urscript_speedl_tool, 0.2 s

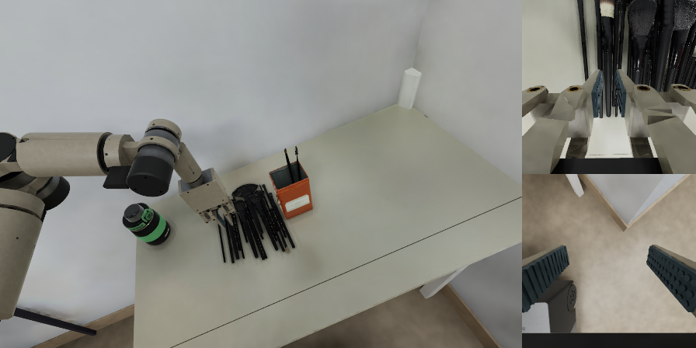R 460 841 -101, 14 95 29, 93 -2 -38, 76. L -227 550 320, 0 100 0, 96 0 28, 14. Base. Head 25 53. Camera 607, -18 75 63, 97 23 0

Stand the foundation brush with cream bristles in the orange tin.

speedl(in_tool([0.000, 0.000, 0.000, 0.00, 0.00, 0.00]), a=5) # right
rq_move(0) # right
speedl(in_tool([0.025, -0.001, 0.056, 0.00, 0.00, 0.00]), a=5) # left
rq_move(205) # left
set_base([0.000, 0.000, 0.00])
set_head([0.00, 0.00])
